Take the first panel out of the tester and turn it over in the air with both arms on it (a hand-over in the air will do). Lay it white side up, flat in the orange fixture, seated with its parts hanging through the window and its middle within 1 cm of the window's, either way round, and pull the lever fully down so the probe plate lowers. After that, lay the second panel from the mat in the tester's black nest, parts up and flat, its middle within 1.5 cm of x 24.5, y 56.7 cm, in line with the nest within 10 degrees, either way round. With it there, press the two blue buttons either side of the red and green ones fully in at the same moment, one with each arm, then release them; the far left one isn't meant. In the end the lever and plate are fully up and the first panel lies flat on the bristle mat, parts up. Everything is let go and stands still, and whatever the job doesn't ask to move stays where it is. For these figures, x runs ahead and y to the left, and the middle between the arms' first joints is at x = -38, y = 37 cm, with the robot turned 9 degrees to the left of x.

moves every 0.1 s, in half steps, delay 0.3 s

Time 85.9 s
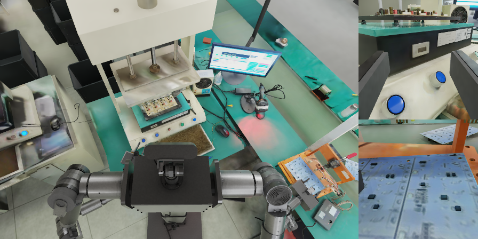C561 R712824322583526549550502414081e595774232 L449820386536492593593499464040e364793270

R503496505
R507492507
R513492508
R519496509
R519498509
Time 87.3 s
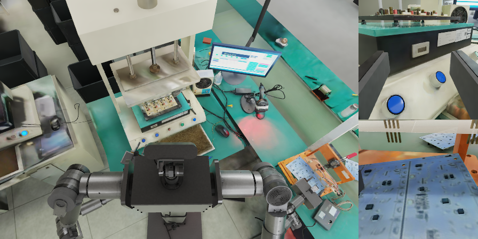C561 R717823324583525549550502414081e598776234 L449820386536492593593499464040e364793270

R504512495
R505508487
R496494481
R489484474
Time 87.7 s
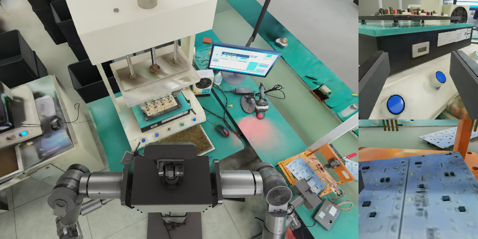C561 R717824324583524549551502414081e600775234 L449820386536492593593499464040e364793270

R480474472
R476472473
R486484483
R495496493
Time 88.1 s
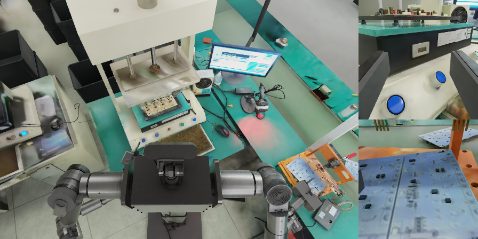C561 R716823321583525550551503414080e601772231 L449820386536492593593499464040e364793270

hold
hold
hold
R475494486503500500460
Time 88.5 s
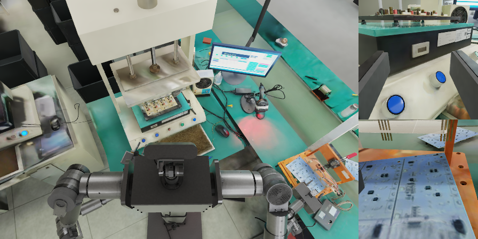C561 R713821319583526550551503414080e597769227 L449820386536492593593499464040e364793270

R450488474506500501460
R447494476524508517460
R455500485546516531477
R463502492555518537491
R467506494556518538500
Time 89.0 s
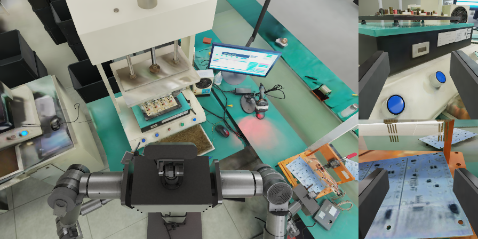C561 R707819316583525551550509414038e594765225 L449820386536492593593499464040e364793270

R473506497555518537500
R476508500555520537500
R488514504556520534500
R499518506555520532500
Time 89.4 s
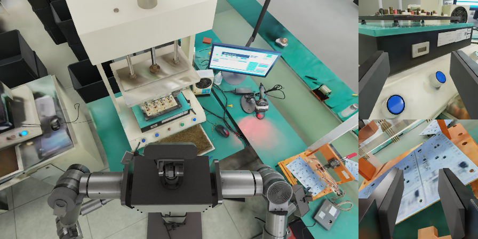C561 R700818315583526550529555422023e591762222 L449820386536492593593499464040e364793270

R501520509553518534500
R501520509553518534500
R503516508540514526500
R502510506529510516500
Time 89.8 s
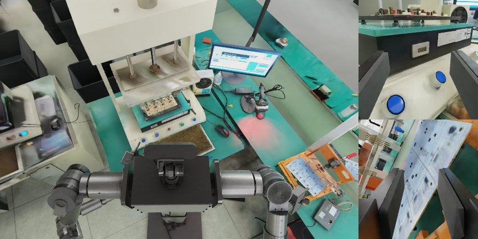C561 R698820315583527548504584446023e592761222 L449820386536492593593499464040e364793270

R502504503515506507500
hold
hold
hold
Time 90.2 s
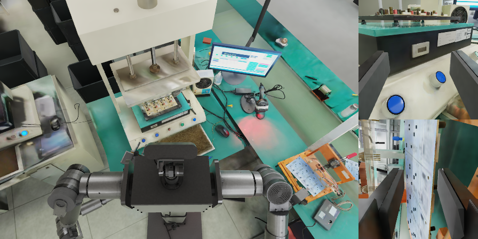C561 R699823316583528548481595477023e595762222 L449820386536492593593499464040e364793270

hold
R505508504
R510516508496498501500
R520514515
R525510519
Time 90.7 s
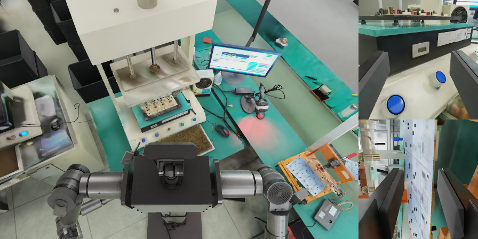C561 R699823316584528547481596478023e595763223 L449820386536492593593499464040e364793270

R520496515505500494500
R514486510508500490500
R506482508506498488500
R501474504506498488500
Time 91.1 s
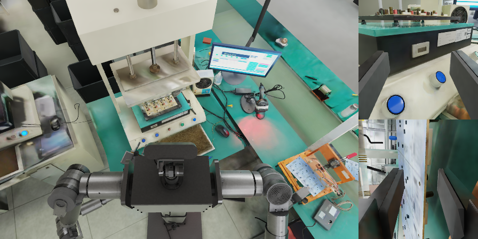C561 R703826319583528548481595477023e598766225 L449820386536492593593499464040e364793270

R500484503503498493500
hold
hold
hold
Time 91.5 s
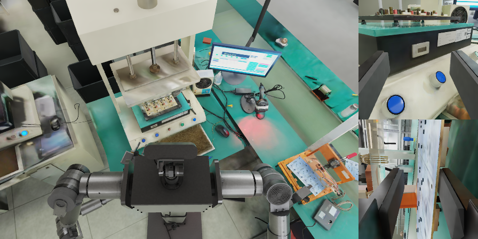C561 R704822320585519549489598481023e602766225 L449820386536492593593499464040e364793270

hold
R500500500500500500477
R500500500500500500477
R500500500500500500495
hold
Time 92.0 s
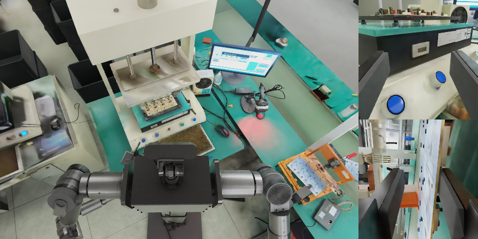C561 R704821320585519549490598481014e602766225 L449820386536492593593499464040e364793270

hold
hold
R500492500512502496499
R500482500526504492499
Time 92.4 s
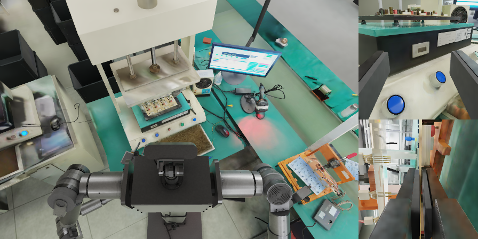C561 R704821320585518549489598482002e602766225 L449820386536492593593499464040e364793270

R456482487520506493499
R413482471509506499499
R382482458501508502499
R375482454497508502499
R371474476483510497499
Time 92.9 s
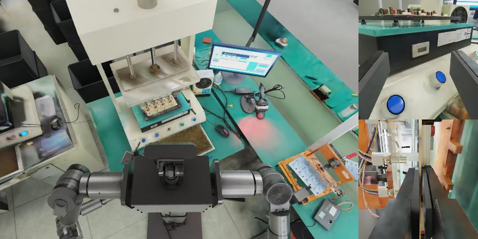C561 R702818319587509549494600493002e602766225 L449820386536492593593499464040e364793270

R372464499470510489499
R383460531465506481499
R393460556457500474499
R415470574464488469499e486516515
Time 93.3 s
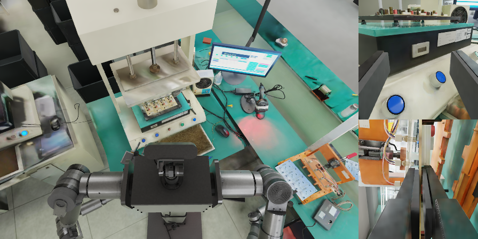C561 R673812312590510543497599483002e579758222 L449820386536492593593499464040e364793270

R433482582467476467499e542524497
R442486592467466464499
R446486590467468464499
R447486588467468464499
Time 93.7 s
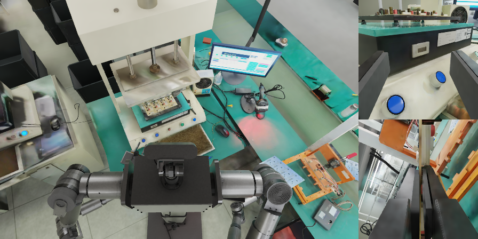C561 R653805325589503546520588456002e564759227 L449820386536492593593499464040e364793270

R446484587469468466499e552520498
R448484586467468464499e557518497
R446484590469466463499
R445484585469468463499
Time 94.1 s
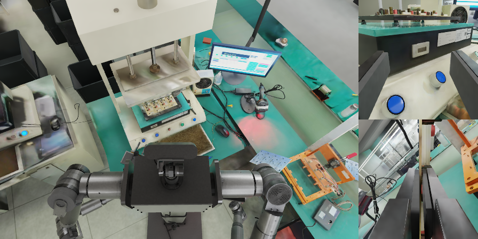C561 R642804341577496563549568445002e571763226 L449820386536492593593499464040e364793270

R443484582469468463499
R434490573472470461499
R430494567476470458499
R420502556477470457499
